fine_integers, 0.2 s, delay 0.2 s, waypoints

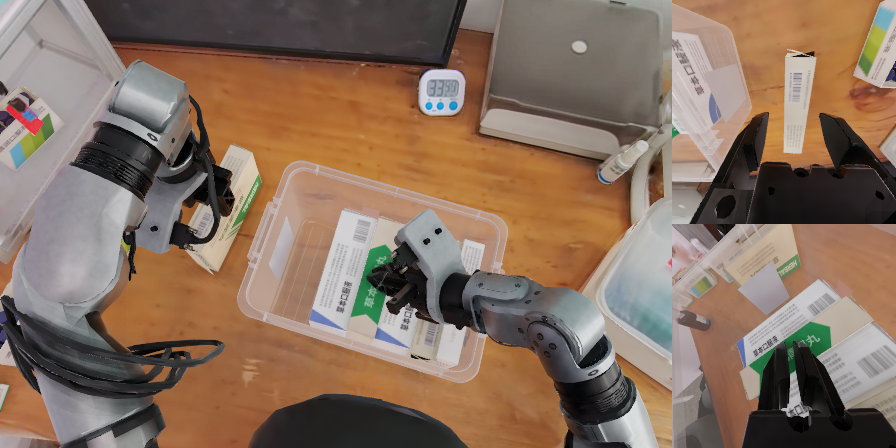R 267 17 114, 18 75 -64, 77 -51 -38, 6. L 304 239 134, 0 -2 -100, 15 99 -2, 53. Camera 111 31 722, 32 8 -94, 23 -97 0
26676,1719,11391,-21602,-9349,-6661,607,30410,23934,13380,2398,31319,-335,5316

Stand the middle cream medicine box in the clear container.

26628,1536,11212,-21769,-9348,-6481,675,30372,24326,13221,2488,31376,96,5354
